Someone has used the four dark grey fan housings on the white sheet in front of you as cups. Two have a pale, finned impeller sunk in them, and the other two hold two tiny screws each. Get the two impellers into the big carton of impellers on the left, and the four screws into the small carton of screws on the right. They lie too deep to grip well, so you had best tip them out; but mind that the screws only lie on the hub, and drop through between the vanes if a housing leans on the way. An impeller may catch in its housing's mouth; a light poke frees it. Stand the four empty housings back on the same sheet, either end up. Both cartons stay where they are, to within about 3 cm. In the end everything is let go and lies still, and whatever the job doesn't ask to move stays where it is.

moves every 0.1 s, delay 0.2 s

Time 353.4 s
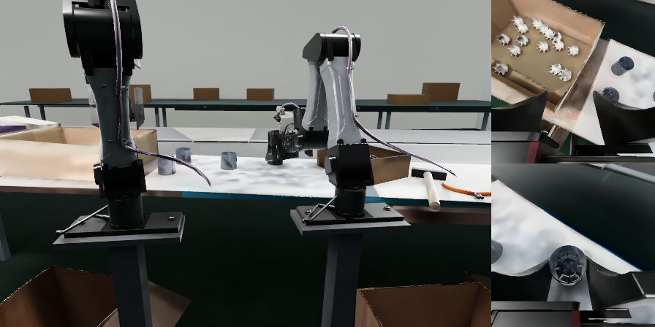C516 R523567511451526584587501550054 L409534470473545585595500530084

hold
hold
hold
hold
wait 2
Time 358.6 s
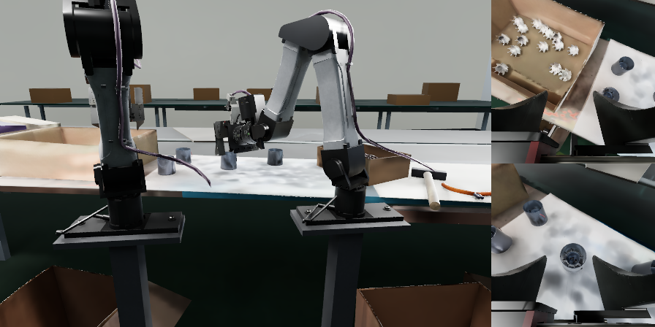C516 R484557490451525584586499550085 L409534470473545585595500530084

R495519513
R497512509
R498507507
R500503505
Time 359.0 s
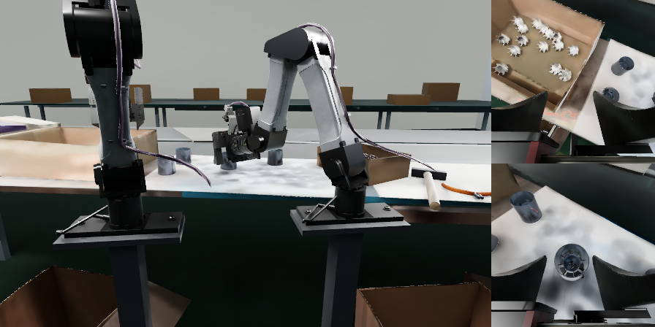C516 R482565495452526584587500550085 L409534470473545585595500530084

R500502503
R501501503
R501502502
R501501502500499500494
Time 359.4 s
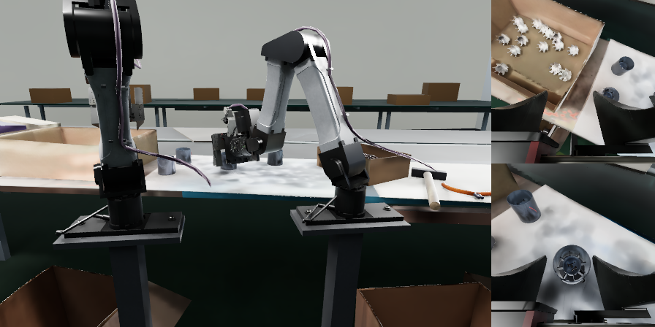C516 R482567496452526584587500550085 L409534470473545585595500530084

R501501502500499500494
R501501502500499500488
R502501502500500500488
R501501502500500500488
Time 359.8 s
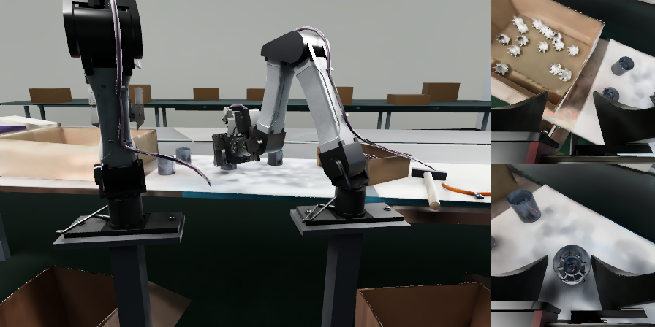C516 R482567496452526584587500550077 L409534470473545585595500530084

R500500501500500500488
R500500501500500500488
R500500500500500500488
R500500500500500500488
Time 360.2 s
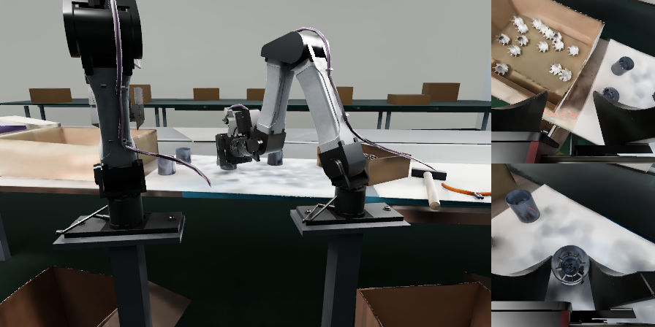C516 R482567496452526584587500550056 L409534470473545585595500530084

R500500500500500500488
R500500500500500500494
R500500500500500500494
R500500500500500500494
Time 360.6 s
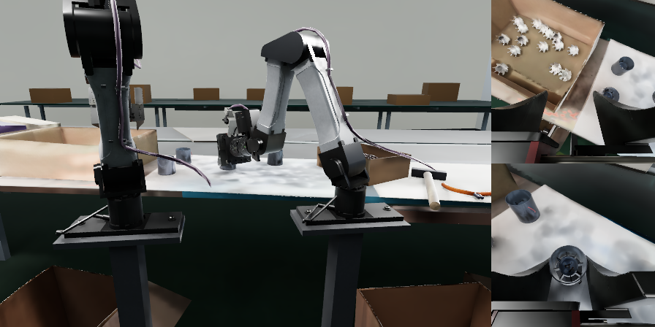C516 R482567496452526584586500550054 L409534470473545585595500530084

R500500500500500500504
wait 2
R500496500500500500490
R500492500
R500481500
R501470500
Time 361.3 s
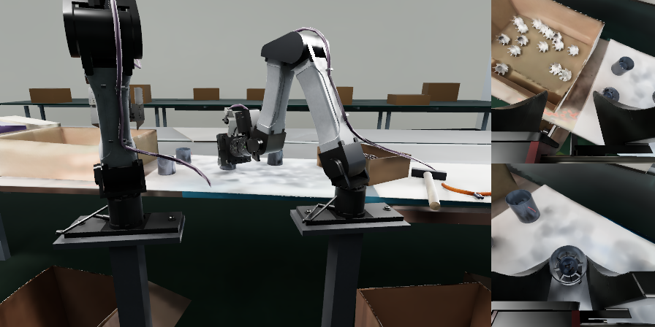C516 R482567496452526584586500550054 L409534470473545585595500530084

R500458500
R498447502504500503490
R497447503505500504490
R498454503504500503490
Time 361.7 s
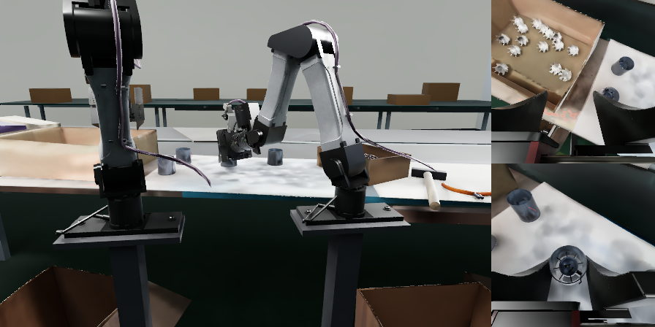C516 R483561495452531582586499550054 L409534470473545585595500530084

R499469502503500502490
R499479501503500502490
R500484501503500502490
R500486500
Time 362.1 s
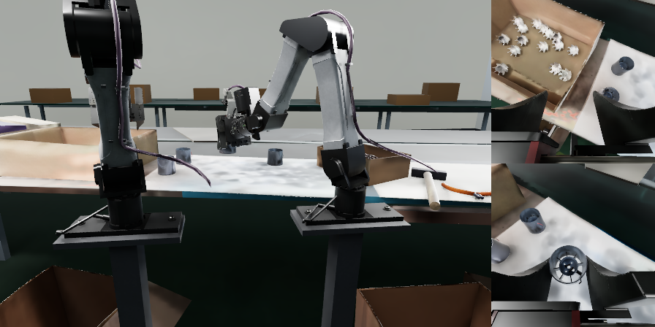C516 R482553496452529583586500550054 L409534470473545585595500530084

R500486500
R500486500
R500488500
R500492500
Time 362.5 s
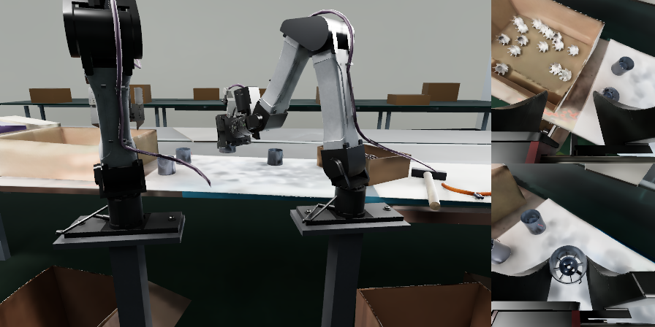C516 R482552496452528583586500550054 L409534470473545585595500530084

R500497500
hold
hold
hold
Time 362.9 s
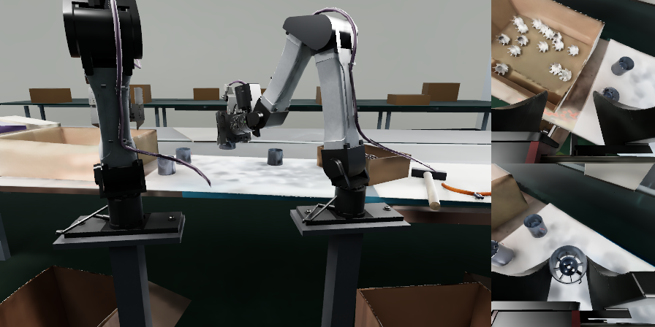C516 R482550496451526583586500550054 L409534470473545585595500530084

hold
R505499499
R511498498
R528496495
R543500490
R562502485497499498490
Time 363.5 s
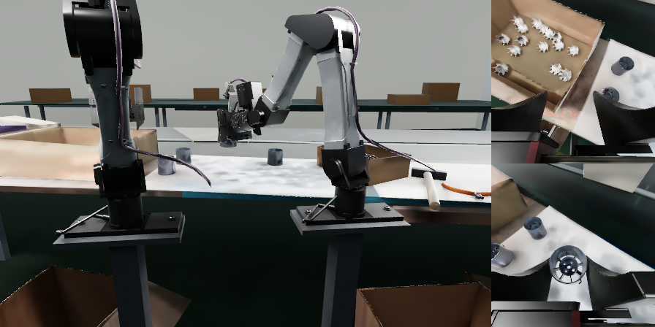C516 R484547497451524584587500550054 L409534470473545585595500530084

R571502481497498498490
R575498479497497498490
R572495477497495499490
R566495477498493499490
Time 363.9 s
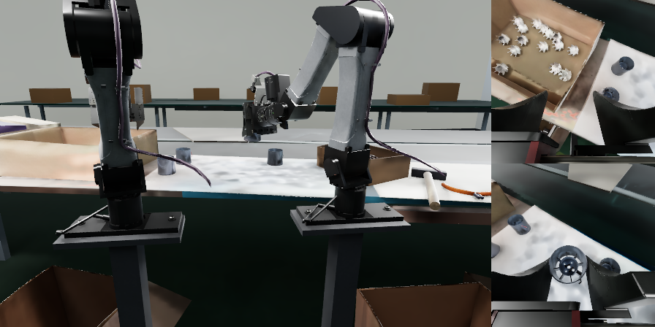C516 R510541495457524587589500545054 L409534470473545585595500530084

R559495477498491499490
R553498477497490499490
R549499478498490500490
R547496481499490501490
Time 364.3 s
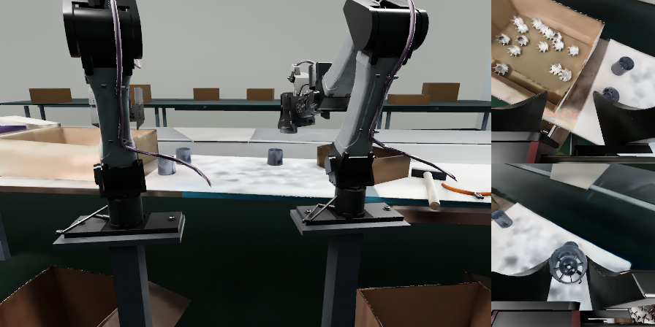C516 R535535491459525588591500542054 L409534470473545585595500530084

R547492483501489501490
R550489486502489500490
R554490487504489500490
R552497489504489500490
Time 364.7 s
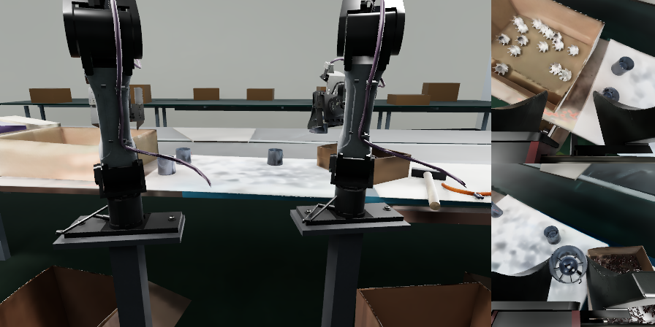C516 R557534486460528587591503541054 L409534470473545585595500530084

R550501490504489500490
R544502492503489496490
R542502495502490491490
R537503498498491481490
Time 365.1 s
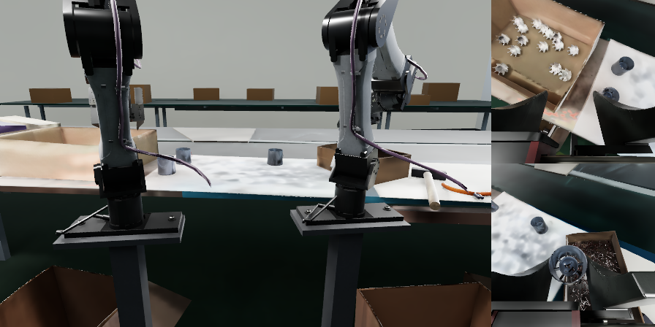C516 R577533481457530585590509542054 L409534470473545585595500530084

R537506500494492473490
R534511501485493463490
R534518500477495457490
R528522498468496452490
